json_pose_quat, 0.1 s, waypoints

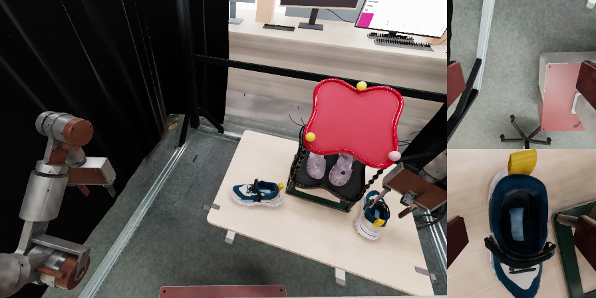R 434 -600 135, -12 27 -95, 60 78 15, 80. L 465 423 198, -3 2 -100, -2 -100 -2, 84. Base. Camera 60 -2 830, 69 -1 -72, -1 -100 0
{"right": {"position": [0.434, -0.600, 0.135], "rotation": [0.099, -0.308, -0.940, -0.114], "gripper": 0.080}, "left": {"position": [0.465, 0.423, 0.198], "rotation": [0.008, -1.000, 0.011, 0.013], "gripper": 0.084}, "base": [0.000, 0.000, 0.000]}

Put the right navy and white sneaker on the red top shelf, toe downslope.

{"right": {"position": [0.433, -0.595, 0.119]}, "left": {"rotation": [0.008, -1.000, 0.011, 0.012]}}
